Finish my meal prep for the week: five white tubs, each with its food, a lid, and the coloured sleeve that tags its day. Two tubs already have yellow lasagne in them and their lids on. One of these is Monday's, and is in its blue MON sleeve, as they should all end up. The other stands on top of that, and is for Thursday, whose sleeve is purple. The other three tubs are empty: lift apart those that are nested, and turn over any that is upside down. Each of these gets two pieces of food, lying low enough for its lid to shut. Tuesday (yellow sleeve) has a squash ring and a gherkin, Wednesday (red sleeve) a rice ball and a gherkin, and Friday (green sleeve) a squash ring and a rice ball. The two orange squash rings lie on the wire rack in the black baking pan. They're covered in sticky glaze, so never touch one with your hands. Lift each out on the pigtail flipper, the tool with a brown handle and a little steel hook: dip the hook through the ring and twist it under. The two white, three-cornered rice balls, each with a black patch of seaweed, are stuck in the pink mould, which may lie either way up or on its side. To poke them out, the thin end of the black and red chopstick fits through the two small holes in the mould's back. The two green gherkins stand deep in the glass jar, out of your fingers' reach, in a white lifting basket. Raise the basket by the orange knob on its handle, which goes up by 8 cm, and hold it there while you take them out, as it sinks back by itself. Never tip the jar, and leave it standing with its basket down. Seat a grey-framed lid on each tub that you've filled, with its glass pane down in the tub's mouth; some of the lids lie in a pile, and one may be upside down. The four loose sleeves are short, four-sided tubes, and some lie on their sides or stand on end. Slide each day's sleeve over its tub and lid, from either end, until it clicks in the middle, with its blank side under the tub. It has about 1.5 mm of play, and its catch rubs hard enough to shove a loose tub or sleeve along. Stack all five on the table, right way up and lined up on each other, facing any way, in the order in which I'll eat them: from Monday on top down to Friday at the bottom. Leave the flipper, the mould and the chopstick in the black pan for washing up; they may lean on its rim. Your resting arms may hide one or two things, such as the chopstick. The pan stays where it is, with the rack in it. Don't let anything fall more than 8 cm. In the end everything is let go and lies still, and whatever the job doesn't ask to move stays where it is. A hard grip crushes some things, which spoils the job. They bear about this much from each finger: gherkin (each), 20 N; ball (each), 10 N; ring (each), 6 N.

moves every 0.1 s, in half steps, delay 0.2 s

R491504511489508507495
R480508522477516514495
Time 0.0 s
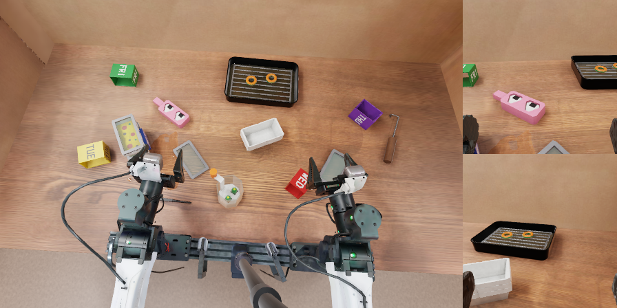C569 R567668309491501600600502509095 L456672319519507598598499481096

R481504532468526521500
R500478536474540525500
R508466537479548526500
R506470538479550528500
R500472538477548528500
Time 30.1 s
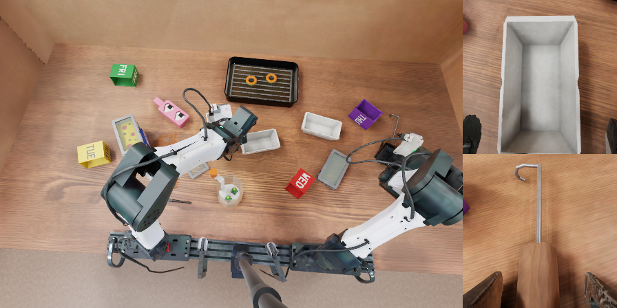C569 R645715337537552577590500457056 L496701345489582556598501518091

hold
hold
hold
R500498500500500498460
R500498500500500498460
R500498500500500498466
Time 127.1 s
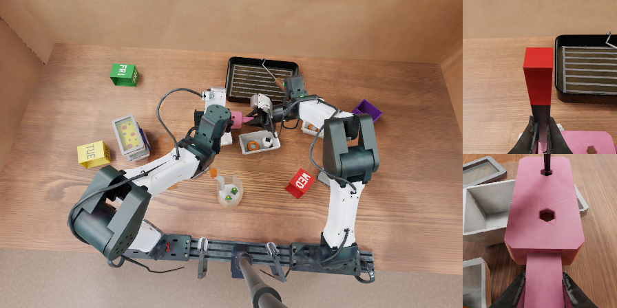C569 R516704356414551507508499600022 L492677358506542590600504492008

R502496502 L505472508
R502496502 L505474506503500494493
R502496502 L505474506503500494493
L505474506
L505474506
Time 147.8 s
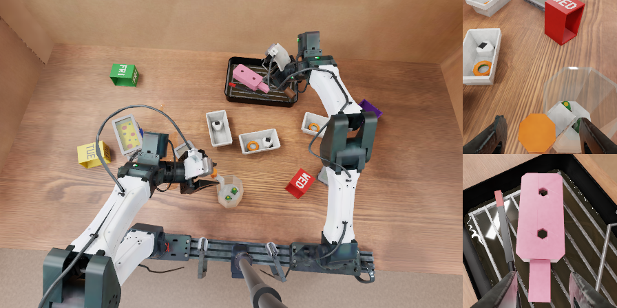C569 R536693394446572544562499579036 L492684303586550510512499401048

L498498504500500500460
L498498502500500500479
L498498502500500500481
L498498502500500500481
L498498502500500500481
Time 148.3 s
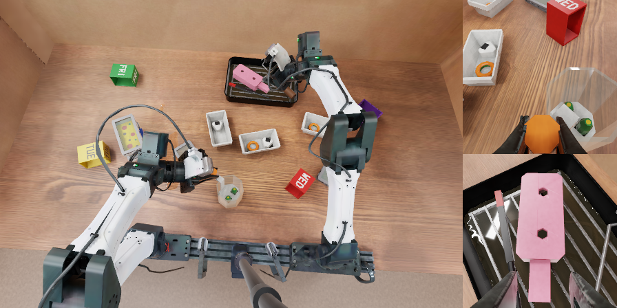C569 R536693394446572544562499579036 L492684304586550511513500401020

R498482476500496500500 L498488502
R497466450500490502500 L498478502
R496446442502486504500 L500470504
R486424437511482505493 L501464506
R479426428513478507493 L502460504
R474444418511476507500 L502458504506500497490
R478460442511480505500 L502462504506500497490
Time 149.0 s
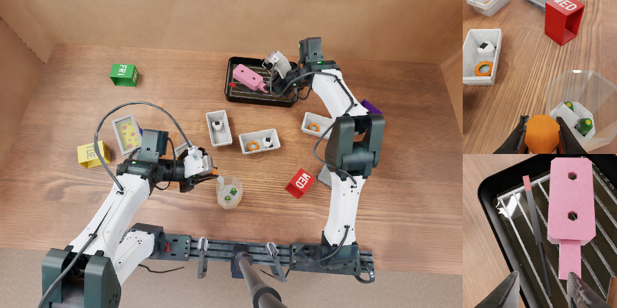C569 R535690382442573537556503583030 L491681304585551510512498401020

R476468442509480505500 L502462504506500497490
R471466433509478505500 L502460502506500497490
R466464417509474507500 L502456502506500497490
R468458441511478507500 L502462504508500497490
R468458441511478507500 L502462504508500497490
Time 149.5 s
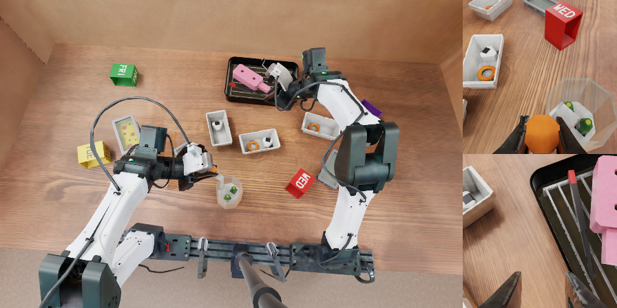C569 R532689367437571530547504588030 L491677304585551509512498401020

R469464431511476507500 L502460502
R465468415509474507500 L502454502506500497490
R470466441511480505500 L502462502506500497490
R470466441511480507500 L502462502506500497490
R471470431509478507500 L502460500506500497490
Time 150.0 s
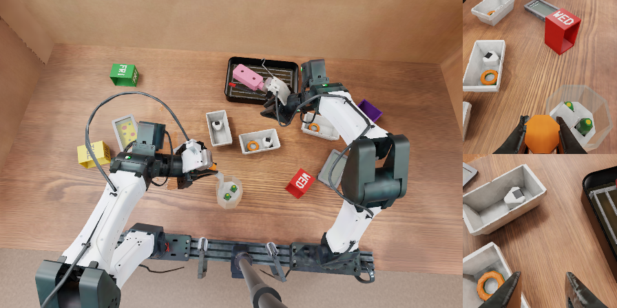C569 R528685354431569524536504593030 L491673304585551509512498401020

R467470415507474507500 L502454500508500497490
R472470439509478507500 L502462500508500497490
R472470437507478507500 L502462500506500497490
R473476426505478508500 L502460500506500497490
R469476409505476508500 L502454502506500497490
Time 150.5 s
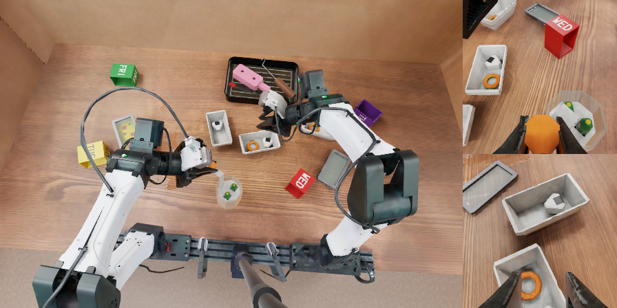C569 R524683342427566518525502597030 L491669304585551509512498401020

R473474432507480505500 L502464500506500497490
R475472434505480508500 L502472500506500497490
R475478426505478508500 L502478500506500497490
R471480410503476508500 L502478500506500497490
R475478434505480506500 L502478500506500497490
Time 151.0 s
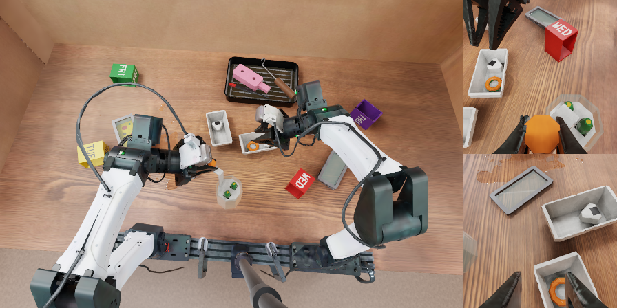C569 R520681328424564509514502599030 L491666304585551509512498401020

R475476434505480508500 L502478500506500497490
R477480426503478508500 L502480500
R473482414501476508500 L502484502
R477480434503482508500 L502488502
R480482444503484506500 L502494502
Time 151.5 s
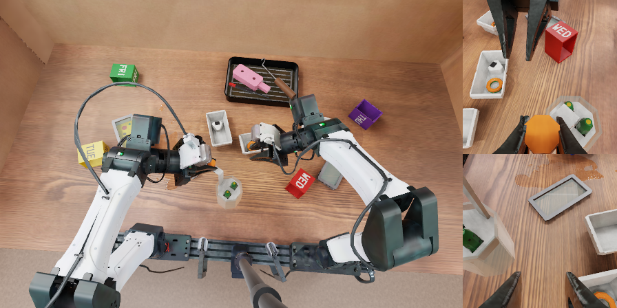C569 R516678313422562500501502600030 L491665304585551510513499401020

R485484447503486506500 L502496500
R485486449501486506500
R487488455501488506500
R488488461500488504500
R488490465500490504500
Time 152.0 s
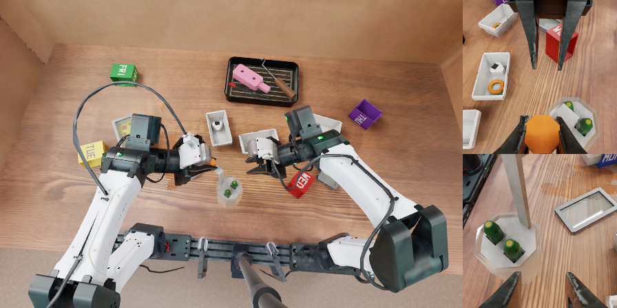C569 R513677304420560495493500600030 L491664304585551511513500401020

R489490469500492504500
R491490471500492504500
R491490475500492504500
R491490475500492504500
R494492479498494504500
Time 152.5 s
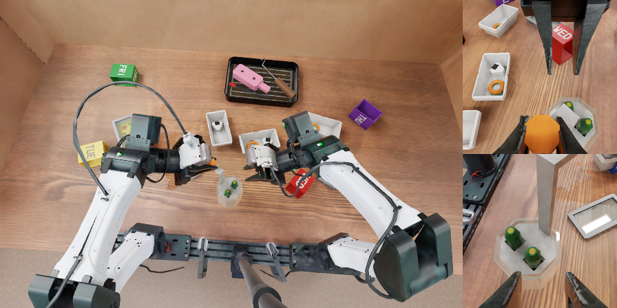C569 R512676300420560492489499599030 L492664304585551511513500401020

R494492482
R495492486
R495492486
R497492488
R497492488
R497494490
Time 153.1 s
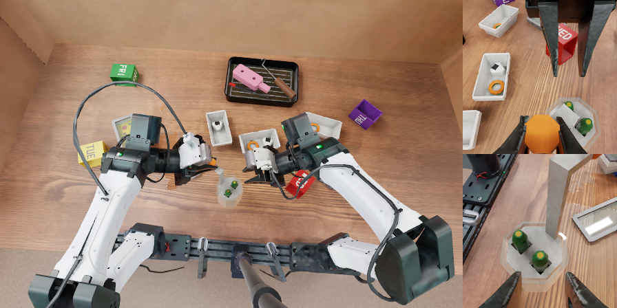C569 R511676298420559491488499599030 L492664304585551511513500401020

R497496492
R500498496
hold
hold
hold
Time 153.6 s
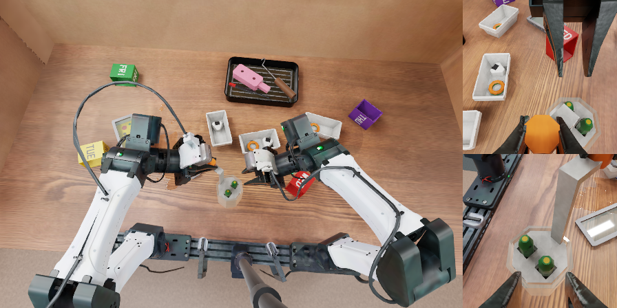C569 R511675297419558489487500599030 L492664304586551511513500401020

hold
R488522501
R478538500
R476548498
R486540501493504495500
R490540505491506493500
R489540507495504492500
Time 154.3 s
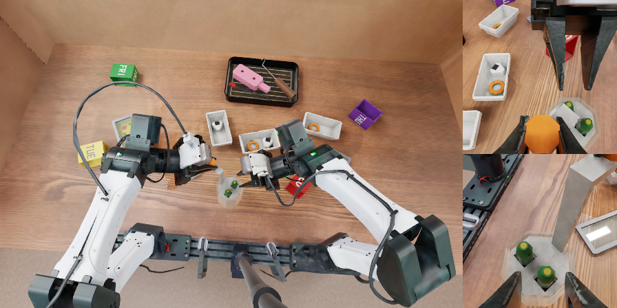C569 R507679296418557489484497599030 L492664304586551511513500401020

R488542505495504492500
R490540505495504492500
R493536507495506492500
R497528508495506494500
R497528508495506494500
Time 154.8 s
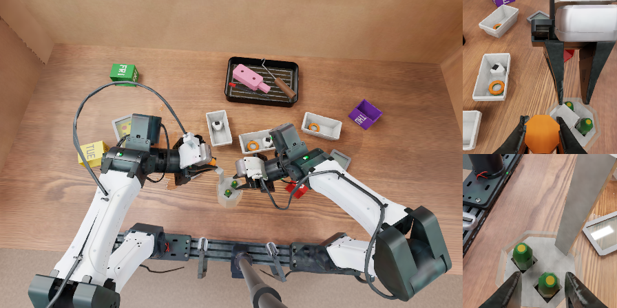C569 R505683296418557489484497599030 L492664304586551511513500401020

R493530509495506494500
R493532507495504492500
R495530507495504492500
R499524508495504494500
R501520508497506494500
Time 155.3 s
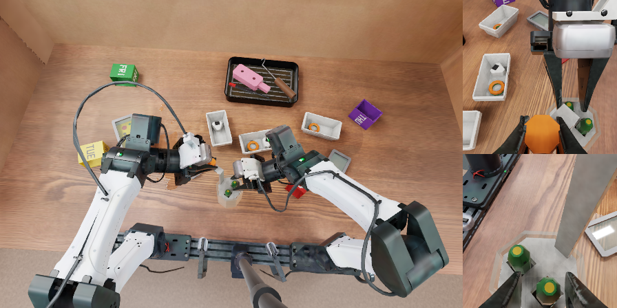C569 R503686296418557489484498599030 L492664304586551511513500401020

R501518508497504494500
R501518508497504494500
R499516508497504494500
R499512508500504496500
R501506506
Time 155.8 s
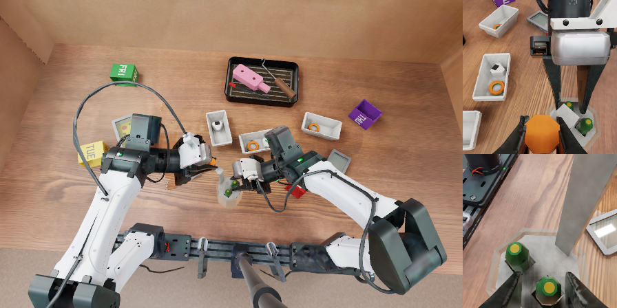C569 R503687296419558489485499599030 L492664304586551511513500401020

R500504502
hold
hold
hold
hold
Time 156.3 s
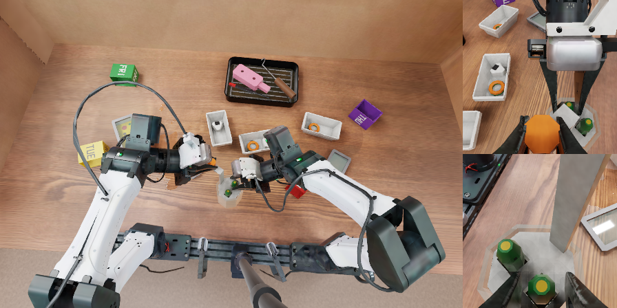C569 R503688297420559490487499599030 L492664304586551511513500401020

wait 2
R500500500500500500495
R500500500498500500495
R500500500500500500495
R500498500500500500495
R500498500500500500495
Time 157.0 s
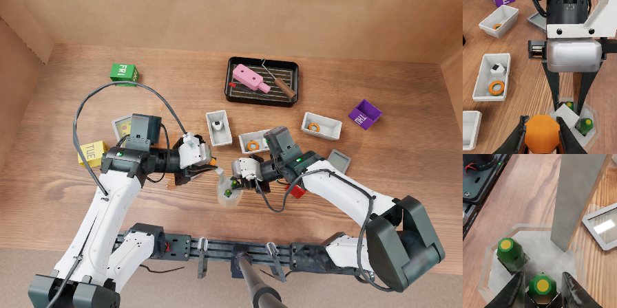C569 R503688297420559490487499599024 L492664304586551511513500401020

R500498500500500500495
R500498500500500500495
R500498500500500500495
hold
hold
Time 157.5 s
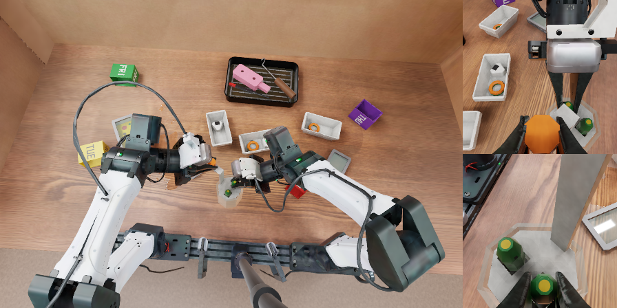C569 R503688297420559490487499599016 L492664304586551511513500401020

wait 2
R496488504
R493478507
R493462507
R491448509
R493430511507500505500
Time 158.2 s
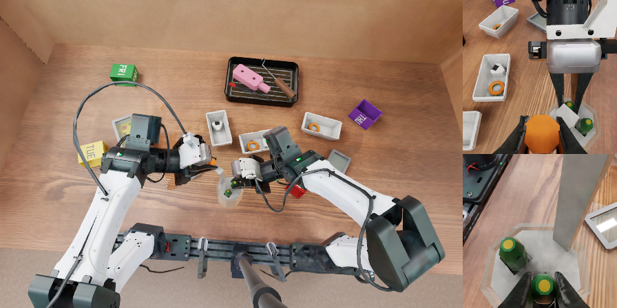C569 R504688296421560488487502599015 L492664304586550510512500401020

R495418511509500507500
R495430511511500507500
R493450513511500509500
R495468511509500507500
R495472511507500505500
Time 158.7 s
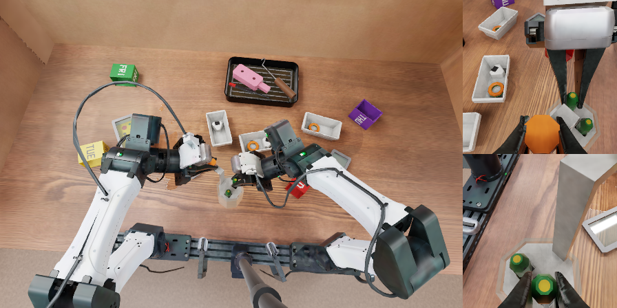C569 R504680296421560488487502599015 L492663304586550510512500401020

R495472511507500505500
R495472511507500505500
R495476509507500505500
R498484504
R500490502
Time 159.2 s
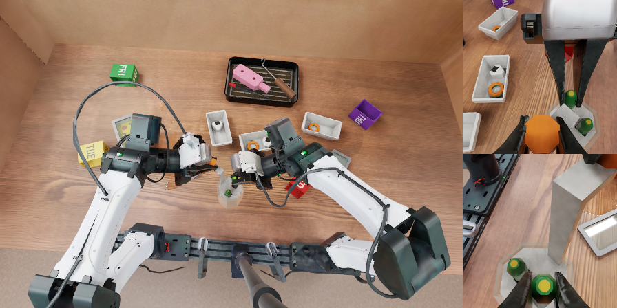C569 R503678297420560490487500599015 L492663304586550510512500401020

R500496502
R498498500
hold
hold
R526500518499502492500
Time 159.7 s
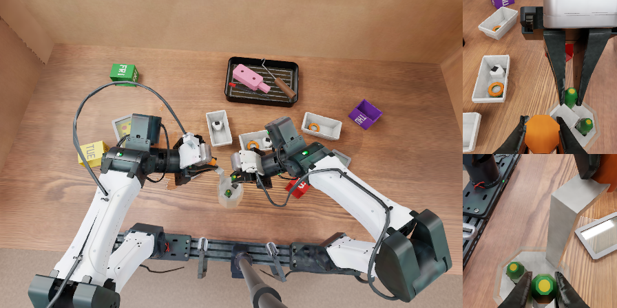C569 R503677297420559490487499599015 L492663304586550510512500401020

R552500535498506482500
R567504552502508478500
R549514545506504481500
R553524545506502477500
R563524546503502472500
R576524557505506467500
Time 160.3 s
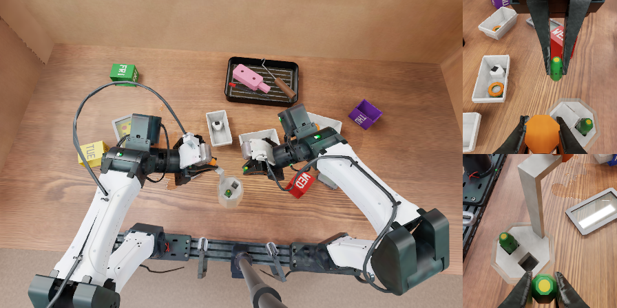C569 R513674303425566491493505600015 L492663304586550510512500401020

R557524545507502473500
R559526542505502473500
R569526543501502470500
R582526554499506466500
R562526542501502472500
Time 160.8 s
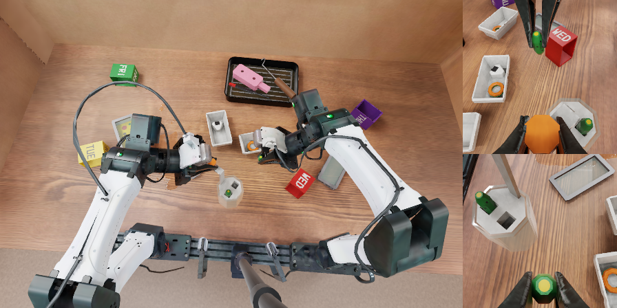C569 R525674312436576495499506600015 L492663304586550510512500401020

R564526540501502472500
R570526539497502468500
R583526550496506464500
R566528538497502470500
R568528537497502470500
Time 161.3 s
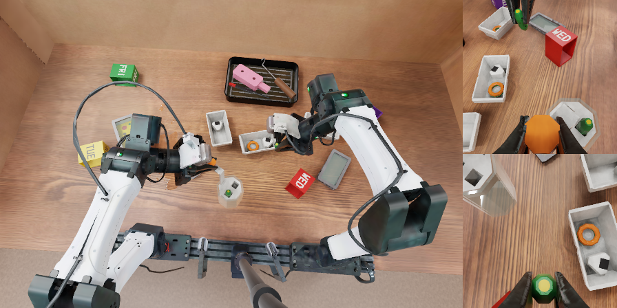C569 R537674321448585499506505600015 L492663304586550510512500401020

R574526539495504468500
R587526548495506466500
R570526533493504471500
R570532533493502471500
R576534537493504469500
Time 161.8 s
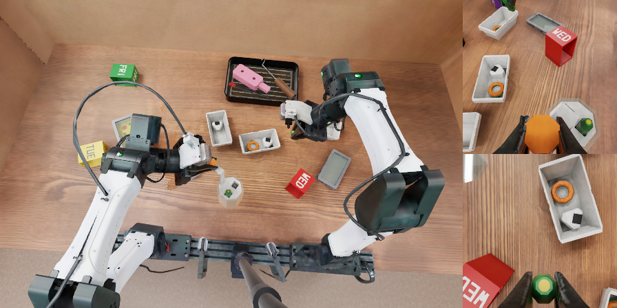C569 R550674330461592501513504599015 L492663304586550510512500401020

R589538545490506465500
R571536529491504471500
R569544529491502469500
R571550531491504467500
R582560538488506465500
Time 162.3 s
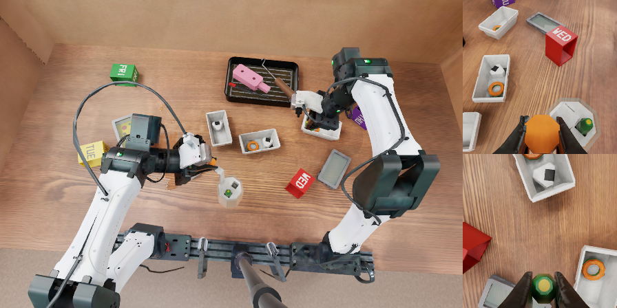C569 R561676338475597502519503598015 L492664304586550511512500401020

R569554523487504471500
R566560521489506469500
R567564527491506467500
R576574535490510465500
R564566522489508471500
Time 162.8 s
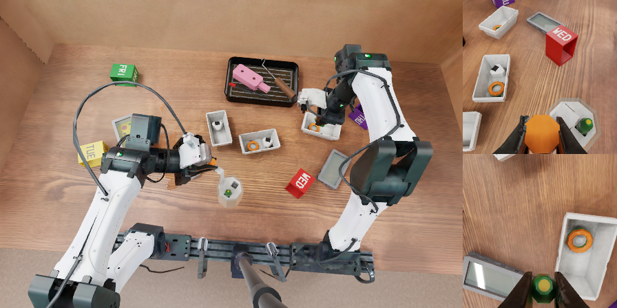C569 R571683344490600501523502597015 L492664304586550511512500401020

R562570518489510469500
R562574522491510467500
R565584524488512465500
R556574513487510469500
R545570506489508475500
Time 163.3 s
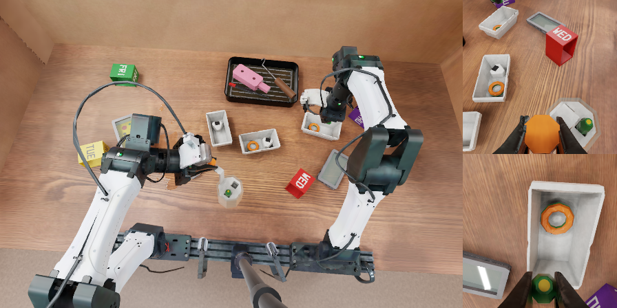C569 R580694351505600499528499596015 L492664304586550511512500401020

R534562503492504481500
R528564495490504485500
R522570484487502487500
R520572478483502488500
R518568474483502490500
